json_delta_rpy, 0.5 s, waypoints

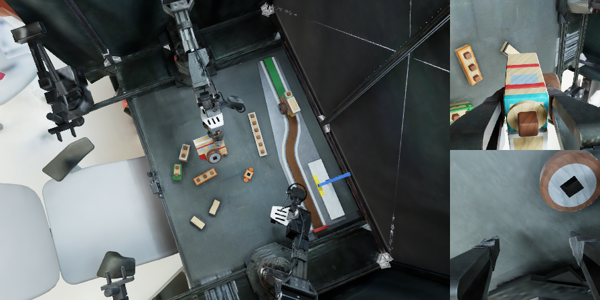R 98 -304 45, -15 -3 -99, 78 -62 -10, 61. L -36 41 259, -1 -68 -73, 0 -73 68, 31. Camera -107 -197 1349, 8 18 -98, 93 -37 1

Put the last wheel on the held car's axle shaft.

{"right": {"position": {"x": 48.4, "y": 14.3, "z": 5.0}, "rotation": {"roll": 1.4, "pitch": -8.9, "yaw": -0.1}, "grip": 1.00}, "left": {"position": {"x": -0.6, "y": 0.2, "z": 0.2}, "rotation": {"roll": -0.1, "pitch": -0.1, "yaw": -0.1}, "grip": 0.00}}
